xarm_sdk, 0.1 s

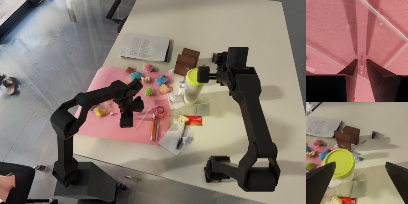R 357 -317 283, 76 -2 -65, -3 -100 1, 86. L 296 77 15, 0 0 -100, -100 -4 0, 14. Camera -125 -46 856, 51 -1 -86, -2 -100 0
right.set_servo_cartesian([357.1, -317.4, 283.3, 179.4, -49.2, -1.0])
right.set_gripper_position(850)
left.set_servo_cartesian([295.6, 76.7, 15.5, 179.9, -0.1, -87.6])
left.set_gripper_position(138)

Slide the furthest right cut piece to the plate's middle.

right.set_servo_cartesian([357.1, -317.4, 283.4, 179.4, -49.2, -1.0])
left.set_servo_cartesian([295.6, 76.6, 15.1, 179.9, -0.1, -87.6])
left.set_gripper_position(78)
